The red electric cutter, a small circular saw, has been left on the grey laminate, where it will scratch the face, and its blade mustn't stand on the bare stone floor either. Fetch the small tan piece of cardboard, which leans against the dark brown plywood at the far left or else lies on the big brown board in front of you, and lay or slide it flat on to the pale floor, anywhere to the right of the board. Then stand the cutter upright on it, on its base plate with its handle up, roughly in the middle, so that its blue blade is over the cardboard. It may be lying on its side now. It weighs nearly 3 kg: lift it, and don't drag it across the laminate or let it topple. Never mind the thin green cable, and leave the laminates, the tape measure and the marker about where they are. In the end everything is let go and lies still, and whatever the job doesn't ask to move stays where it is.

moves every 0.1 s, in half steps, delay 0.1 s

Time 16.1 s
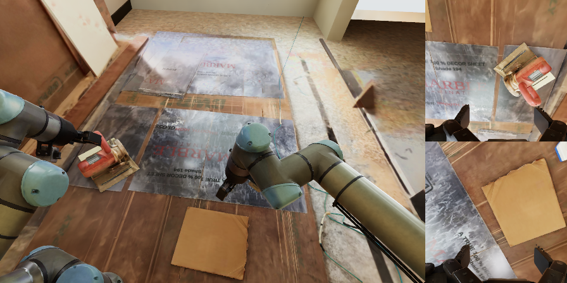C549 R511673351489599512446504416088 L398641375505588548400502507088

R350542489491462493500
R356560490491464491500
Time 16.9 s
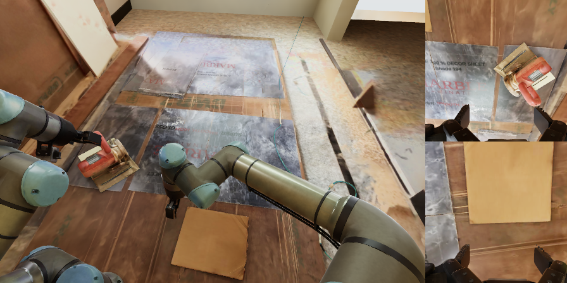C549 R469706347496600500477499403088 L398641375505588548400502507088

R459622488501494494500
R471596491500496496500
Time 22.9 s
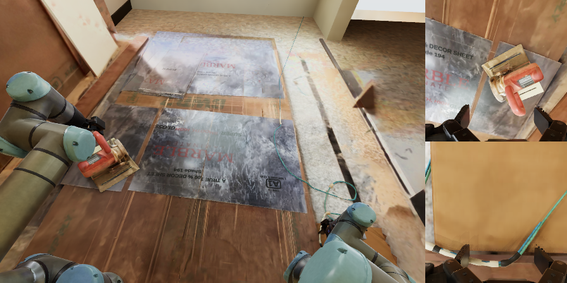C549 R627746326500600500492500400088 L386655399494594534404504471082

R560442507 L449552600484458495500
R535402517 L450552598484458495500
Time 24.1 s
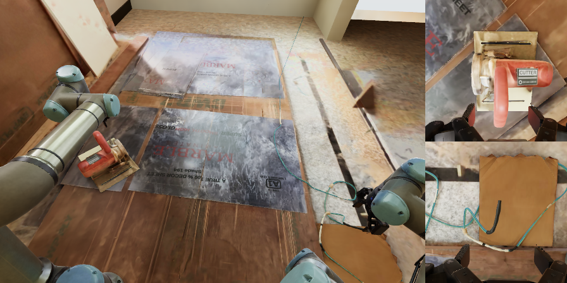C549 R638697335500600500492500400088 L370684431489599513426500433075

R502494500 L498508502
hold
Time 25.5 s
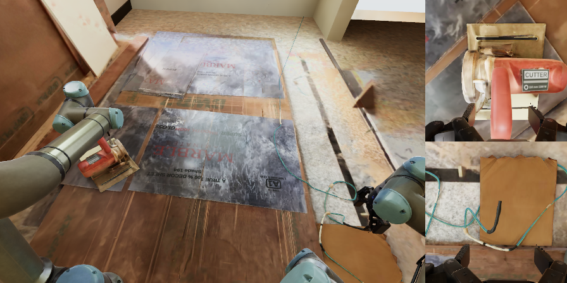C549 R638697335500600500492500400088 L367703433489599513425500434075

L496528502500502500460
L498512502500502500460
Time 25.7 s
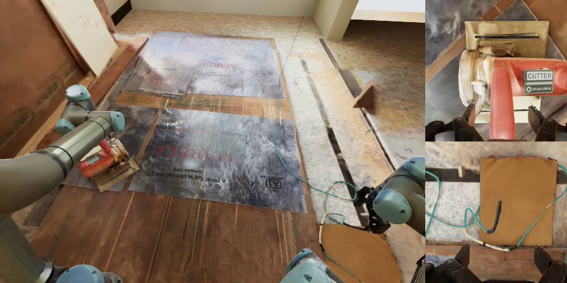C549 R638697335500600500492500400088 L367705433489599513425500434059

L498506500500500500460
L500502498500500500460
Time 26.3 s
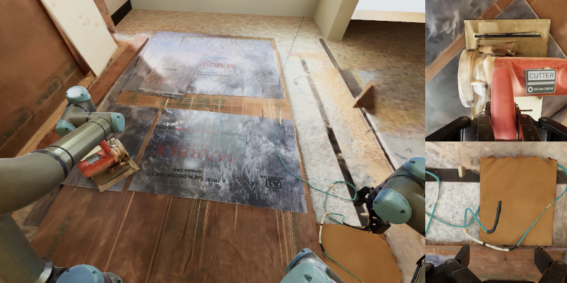C549 R638697335500600500492500400088 L367706433489598513424500435030

L498496500
L498494502496500504490
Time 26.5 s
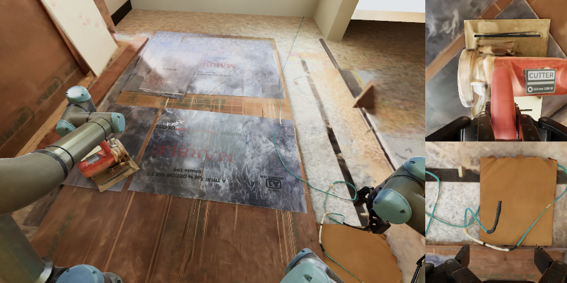C549 R638697335500600500492500400088 L366706433488599512424499435030

L498490504496500504490
L498488504
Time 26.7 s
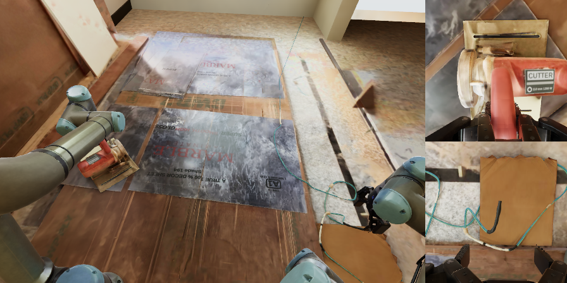C549 R638697335500600500492500400088 L366706433487599510424497435030

L500484504
L500482504
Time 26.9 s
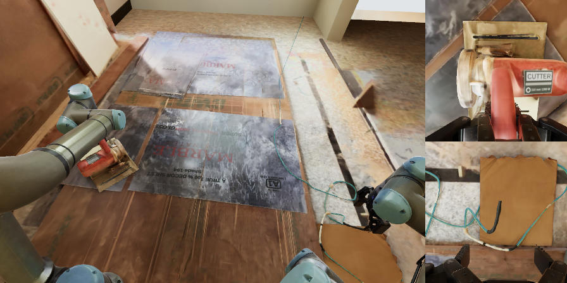C549 R638697335500600500492500400088 L366706433487599509424496435030

L500476504
L500472504
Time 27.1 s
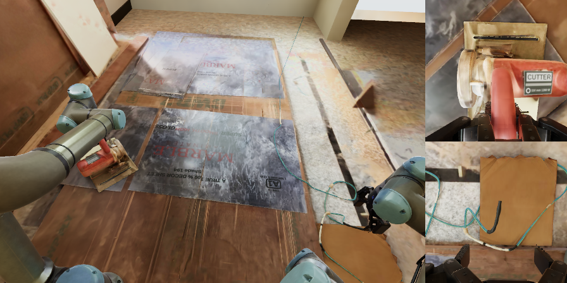C549 R638697335500600500492500400088 L366705433487599509424496435030

L502468504
L501466506
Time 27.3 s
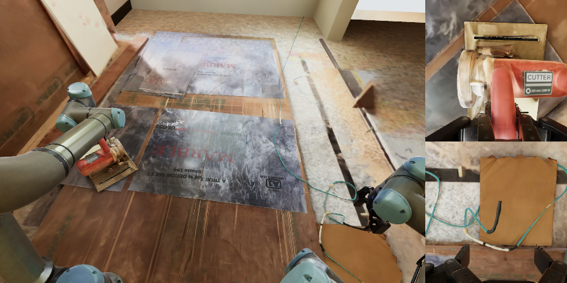C549 R638697335500600500492500400088 L366703433487599509424496435030

L500464504
L500466504
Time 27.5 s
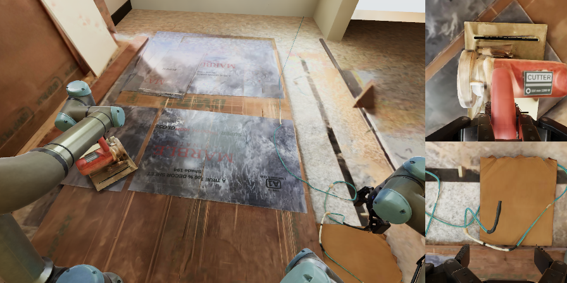C549 R638697335500600500492500400088 L366701433487599509424496435030

L500468504
L502474504
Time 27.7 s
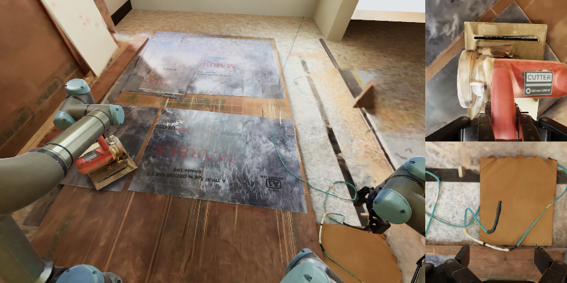C549 R638697335500600500492500400088 L366700433487599509424496435030

L500478504
L500484504
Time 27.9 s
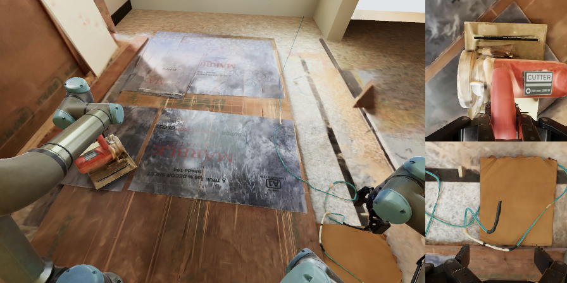C549 R638697335500600500492500400088 L366699433487599509424496435030

L500486504
L500488504
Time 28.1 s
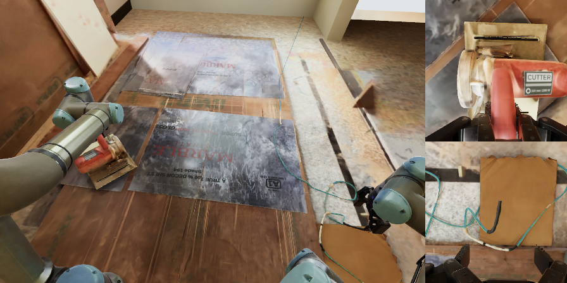C549 R638697335500600500492500400088 L366698433487599509424496435030

L500488504
L500488504
L500488504
L500488504
L500488504
L500488504
L500488504
L500488504
L500488504
L500488504
L512488497
L523488488502504500490
L544488474502508500490
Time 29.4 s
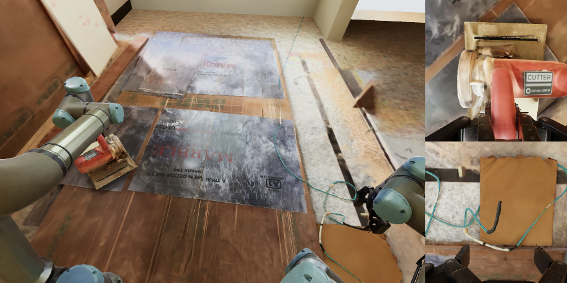C549 R638697335500600500492500400088 L368698432487599509424496435030

L555488469502510500490
L574488456504512500490
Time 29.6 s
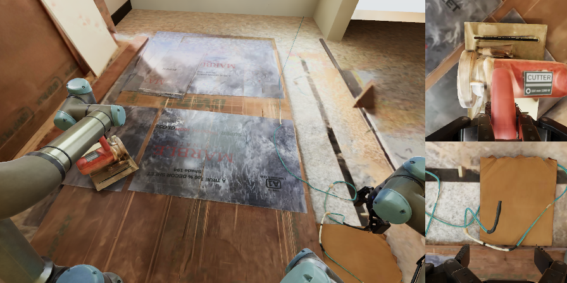C549 R638697335500600500492500400088 L373698429487599509422496438030

L584488451504514500490
L602488436502518500490
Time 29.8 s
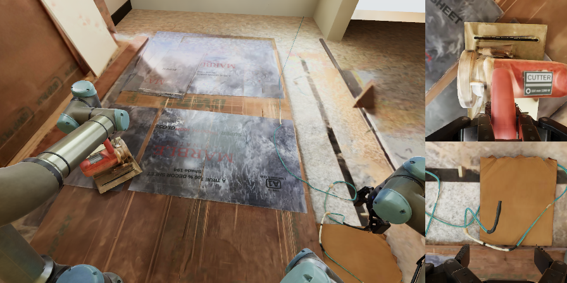C549 R638697335500600500492500400088 L380698424488599510420496441030

L610486433502520500490
L617488426502520500490
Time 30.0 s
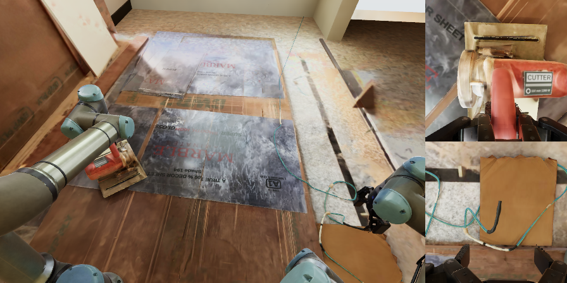C549 R638697335500600500492500400088 L390698418488599511416496446030

L617488426504520500490
L619488426504520500490
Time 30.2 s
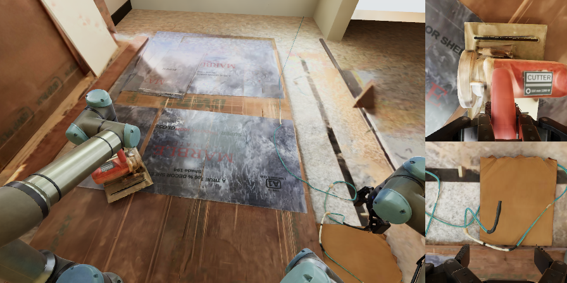C549 R638697335500600500492500400088 L400697411489599511413496451030

L619490424502520500490
L619490424502520498490
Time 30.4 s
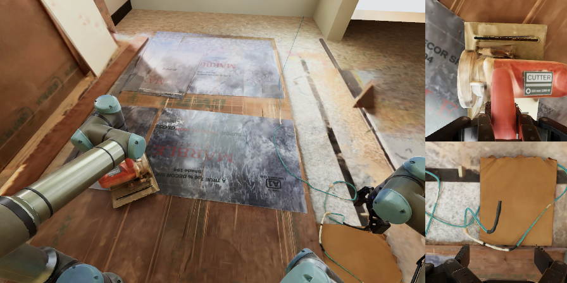C549 R638697335500600500492500400088 L414697402490599513409496458030

L619492424502520498490
L619490424502522498490
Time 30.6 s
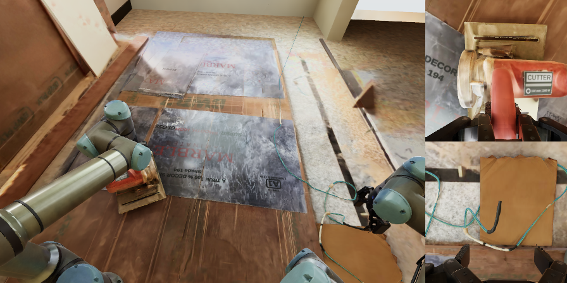C549 R638697335500600500492500400088 L422697397491599513407497463030

L619492424502522500490
L615492423502520500490
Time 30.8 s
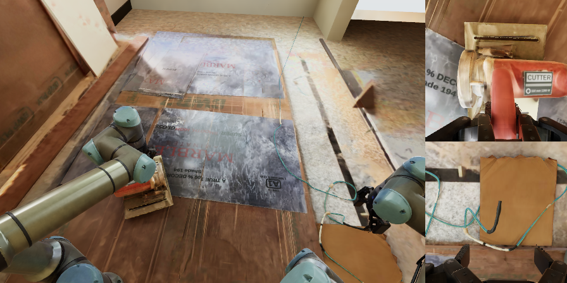C549 R638697335500600500492500400088 L433696389492599514405497470030

L615494421502518500490
L613494419502518498490
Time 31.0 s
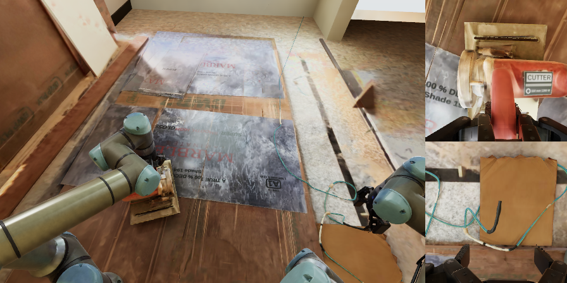C549 R638697335500600500492500400088 L443696382493599514403496475030

L609496419502518498490
L605496421502518498490
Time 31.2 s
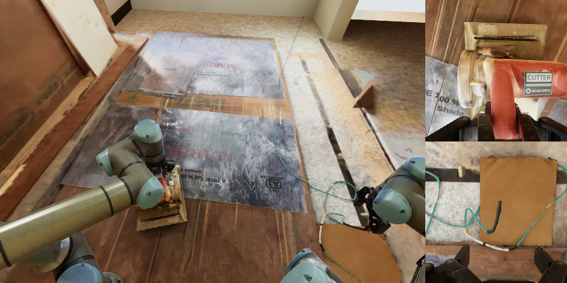C549 R638697335500600500492500400088 L453696375494599515402497481030

L603496420500516500490
L601498418500516500490
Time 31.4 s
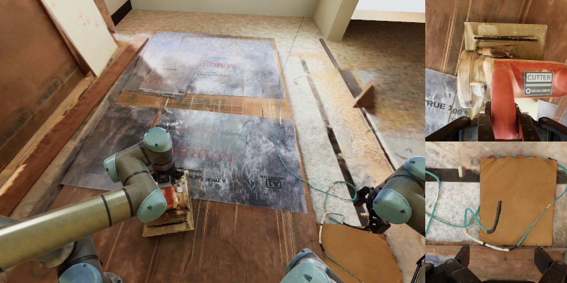C549 R638697335500600500492500400088 L463697367494599515401497486030

L601498416500516498490
L603498416502516498490
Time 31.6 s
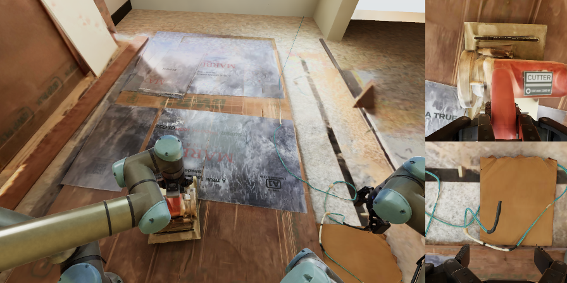C549 R638697335500600500492500400088 L472697360495599515400496491030

L601498416502516498490
L599500418500514498490
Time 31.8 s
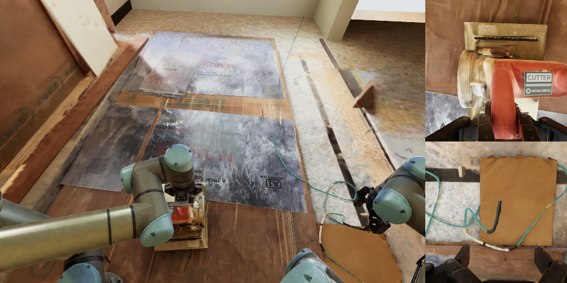C549 R638697335500600500492500400088 L481697352496599516400496496030

L597498418500514498490
L589498425500514498490
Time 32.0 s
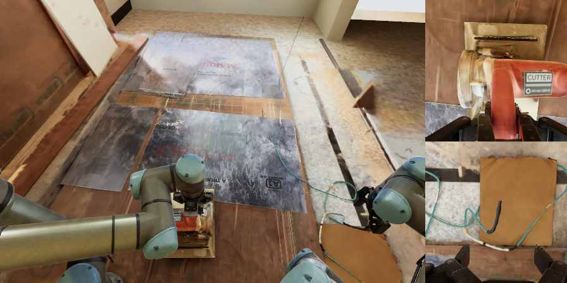C549 R638697335500600500492500400088 L489698344497599515400497500030

L580496435502512498490
L562500451500510498490
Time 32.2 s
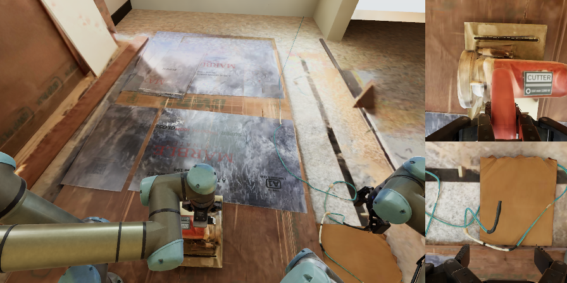C549 R638697335500600500492500400088 L498698337497599516400497505030

L554502458500508498490
L530514476
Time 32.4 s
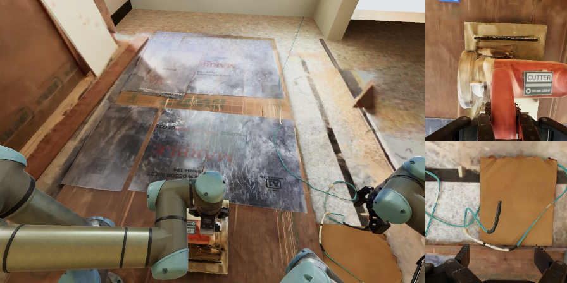C549 R638697335500600500492500400088 L501699334498599516400497507030

L519524488
L506524499
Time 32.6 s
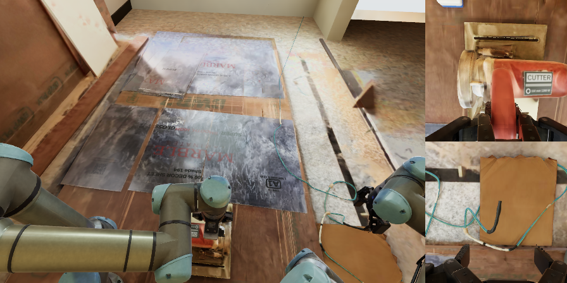C549 R638697335500600500492500400088 L503701332498599516400497508030

L504518498
L504510500
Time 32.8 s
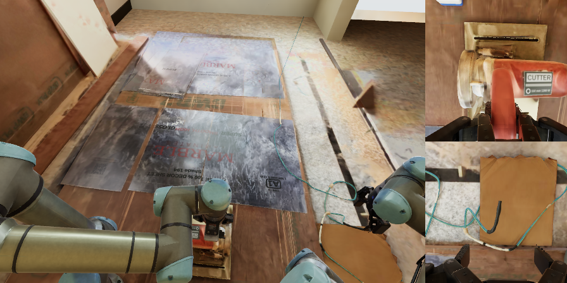C549 R638697335500600500492500400088 L503703332498599516400497508030

L504510500
R486496501500494500500 L502508500
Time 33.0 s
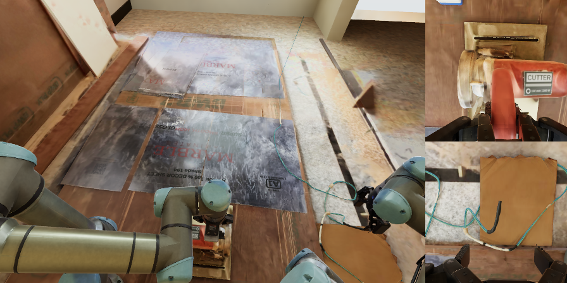C549 R638697335500600500492500400088 L503704332498599516400497508030

R472494500502490500500 L502508500
R444486499502480498500 L502504500500500498525
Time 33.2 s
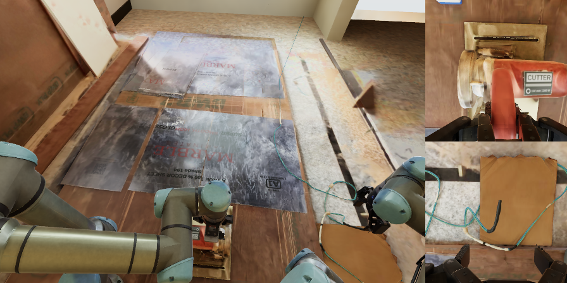C549 R636696335500600500495500400088 L503705332498599516400497508030

R426484500502474498500 L504500500500500498525
R396476499502462496500 L502482498500500498540
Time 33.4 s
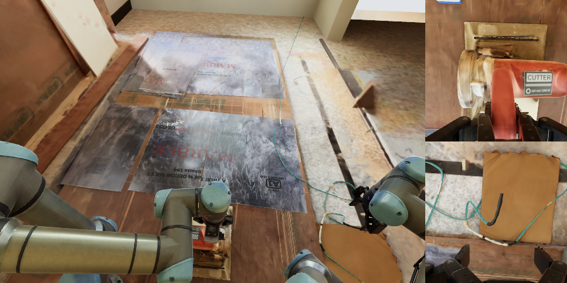C549 R627694335501600501505501400088 L504705332499599516400497508043

R380474498502456496500 L500468496500500500534
R360468496503448494500 L501440490500500500522
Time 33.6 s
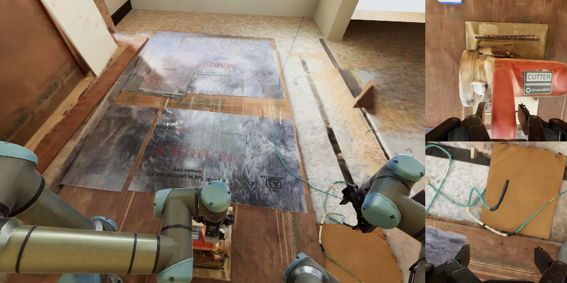C549 R619692335502600502515502401088 L503703332499599516400497508061

R354468498503446494500 L501422486500500500509
R348464497504444494494 L480408494500500496500
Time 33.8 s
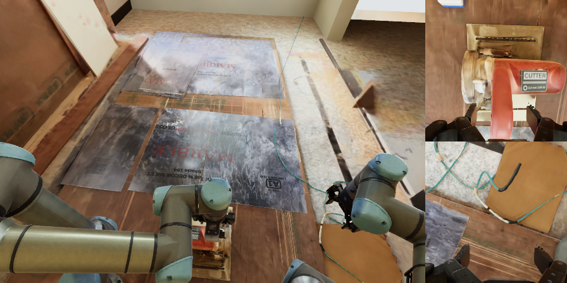C549 R606689334503600503532502405088 L504696331498599516400497508070

R348464497504446494494 L457408504499500494500
R348464497503446494493 L413424527495500490500
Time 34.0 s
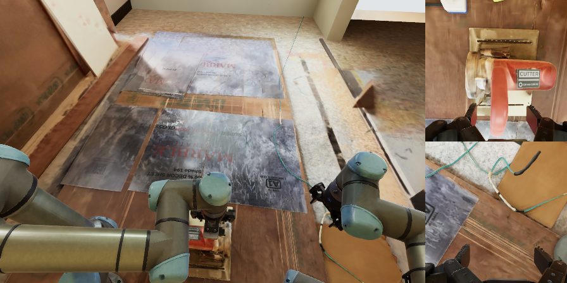C549 R592686334504600505548503413082 L500688331500599516400499508070

R350466499503446494500 L388438543493502487500
R350466499503444494500 L365452555491502485506
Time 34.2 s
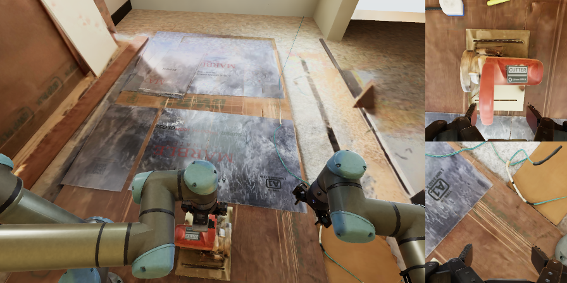C549 R574682334505600507566502425081 L488681336505599513400504509070

R348464497504444494500 L363452555491502485506
R346464497504444494500 L359452554491500485509
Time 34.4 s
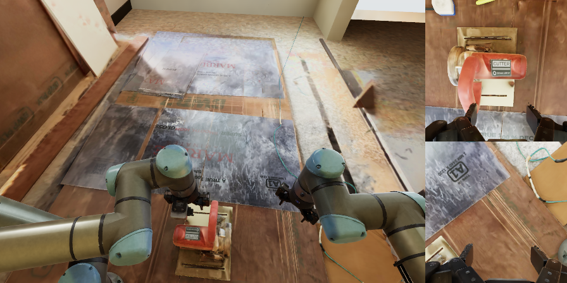C549 R561679334506599509579501438080 L475676341510599510401509509076

R348466497504446496500 L359452554491500485500
R350478495502450496495 L359452556491500485505
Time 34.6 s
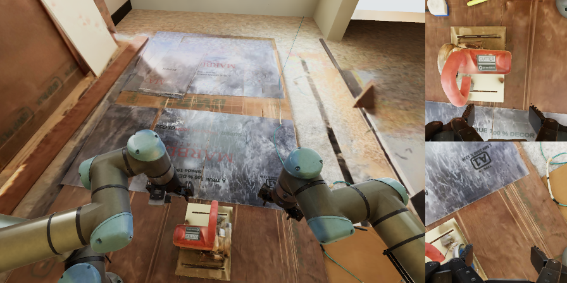C549 R550677333505599511586501449080 L466673345513599508401513509079

R354490494502452496495 L361452556491502485500
R361510488504458496495 L363450557493502485505
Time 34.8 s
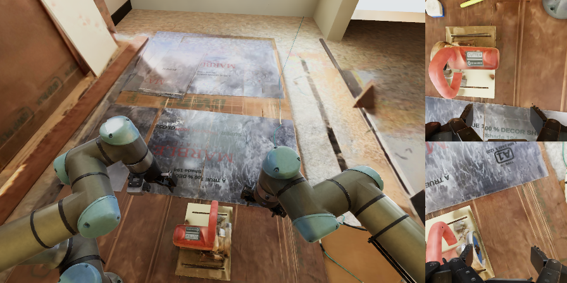C549 R537675333505599512593500463076 L453669350518598505402518508081

R369522487504462498500 L363450555493502485500
R381536484504470498500 L373456551493500487505
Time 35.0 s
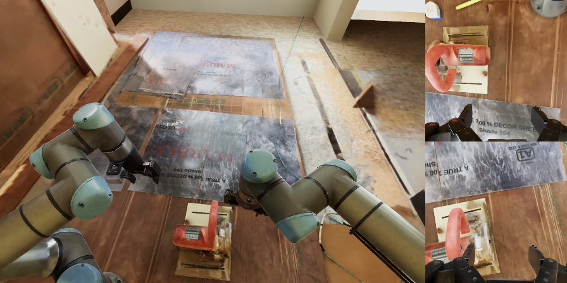C549 R524677331504599514597500474075 L440664355523597503403522509084

R387540484504474498500 L386460546493500487500
R407536484504480498500 L411470537493500489500
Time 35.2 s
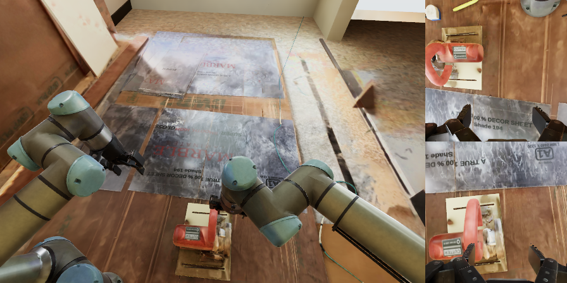C549 R514681330503599516599500483075 L429661360526596500404526508086

R423528487502482500500 L427474528495502492500
R452518494502488500500 L454484518
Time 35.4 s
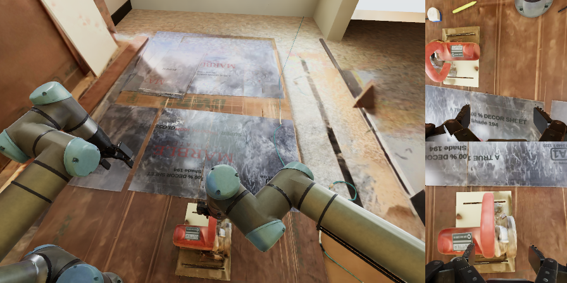C549 R506684329502599517599500489075 L421658363530595498405530508086

R468512495500492500500 L469488511498500498500
R486506499 L488496505
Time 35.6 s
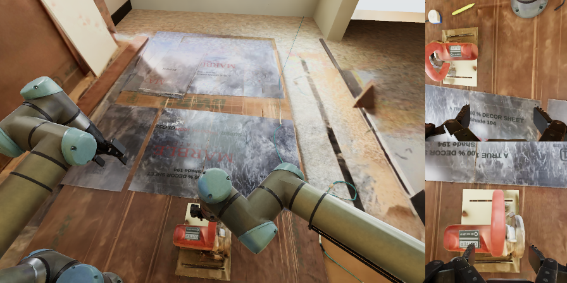C549 R504685328502599517600500491075 L419657364530595498405530508086

R492502499 L494498501
hold
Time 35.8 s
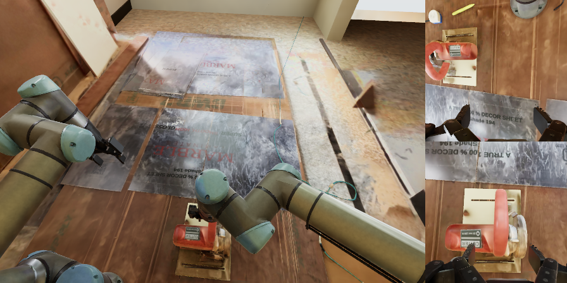C549 R503685328502599517600500492075 L419657364530595497405531507086

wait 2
R500512502
R502526504
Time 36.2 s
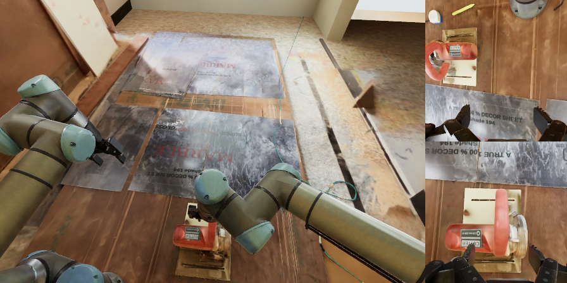C549 R503685328502599517600500492075 L418657364530595497405531507086

R505548508500502500500
R507562511
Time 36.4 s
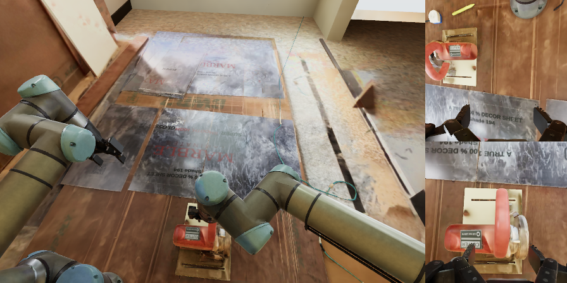C549 R503691329502599517600500491075 L418657364530595497405531507086

R507566513500504500500
R505562510
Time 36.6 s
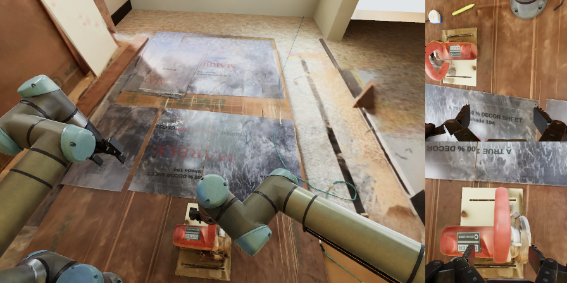C549 R503697330502599517600500490075 L418657364530595497405531507086

R503558510
R503556508
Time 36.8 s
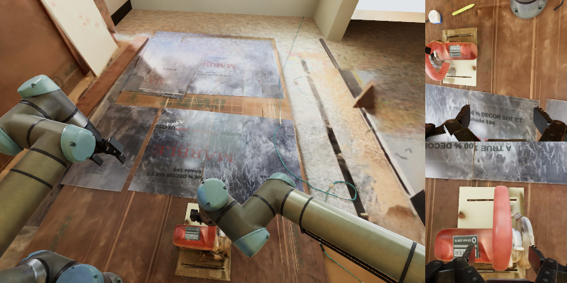C549 R504700331502599517599500490075 L418657364530595497405531507086

R503542508500500500460
R502530504500500500460
